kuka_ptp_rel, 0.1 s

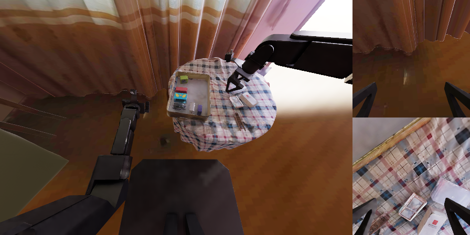R joints -84 50 97 -91 -85 8 68, 591 -244 88, 12 14 -98, 76 -65 -1, 98. L joints 7 -8 -1 87 1 1 -34, 616 265 -82, 86 8 -51, 1 -99 -14, 99. Torso joints 240. Base. Camera 219 28 418, 50 0 -87, 0 -100 0

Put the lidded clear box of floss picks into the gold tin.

R: PTP_REL {A1 0.00, A2 0.06, A3 -0.10, A4 1.90, A5 -0.64, A6 0.00, A7 -0.03}
R: GRIP(100.0)
